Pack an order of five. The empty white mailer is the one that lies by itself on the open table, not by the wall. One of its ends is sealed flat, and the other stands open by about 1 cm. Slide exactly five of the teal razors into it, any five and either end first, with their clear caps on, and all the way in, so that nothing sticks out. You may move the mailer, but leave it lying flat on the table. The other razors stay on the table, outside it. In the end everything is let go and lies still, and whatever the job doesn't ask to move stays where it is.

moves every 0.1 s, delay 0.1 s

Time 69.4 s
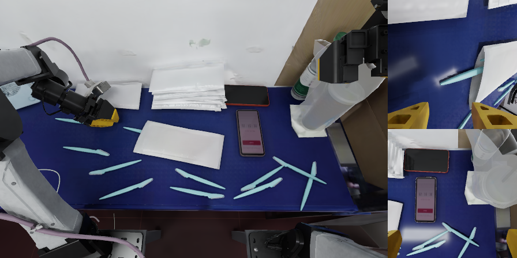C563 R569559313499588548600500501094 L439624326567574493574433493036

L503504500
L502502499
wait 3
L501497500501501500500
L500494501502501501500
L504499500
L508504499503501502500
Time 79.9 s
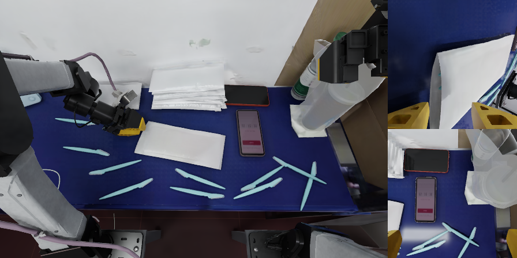C563 R569559313499588548600500501094 L460626319574567489567426493036

L505450502522517497500
L502458509540529495500
L499473513553539492500
L498486510560548490500
L498490508564552489500
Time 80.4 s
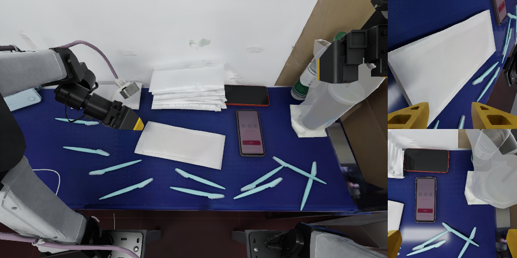C563 R569559313499588548600500501094 L462615317574566487554431451036

L507489496552543492500
L515487483538532497500
L514488483524519499500
L514488480518513500500
L516492477515511501500
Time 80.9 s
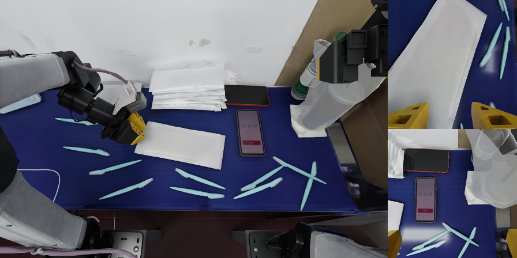C563 R569559313499588548600500501094 L467613311572569487518464409036

L519491471513511502500
L521489470513511503500
L521491470513510503500
L520492470512509503500
L520492469510508503495
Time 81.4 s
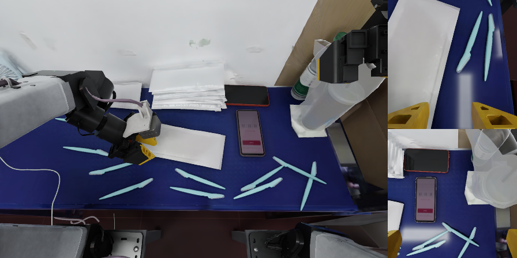C563 R569559313499588548600500501094 L476611297566574487503481402036

L521492470510507503495
L520493471509506503500
L519495472508506503500
L517497475507505503500
L514498479506504503500
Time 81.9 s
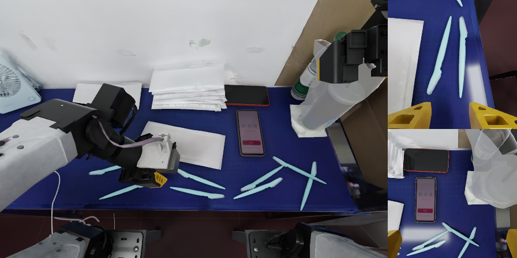C563 R569559313499588548600500501094 L486610283560579489488495401032

L510498486504501502500
L505504495502499502500
L503508500501497503500
L502509501500497503500
L501508501500498502500
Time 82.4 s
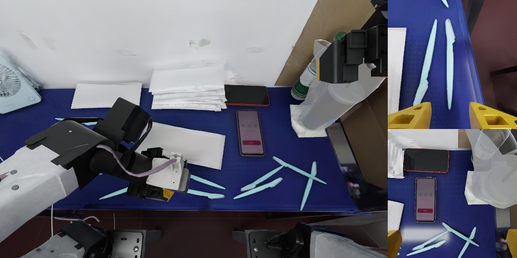C563 R569559313499588548600500501094 L489612277556582491484500401032

L501506502
L501506502500499501500
L502506503
L501504503
L501504502499499501500
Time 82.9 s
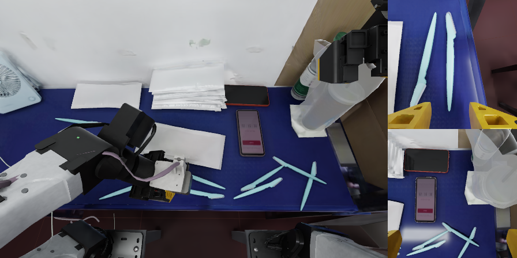C563 R569559313499588548600500501094 L489615277555583493486501401032

L501503502
L501502502
L501501502
L502500503
L502500502
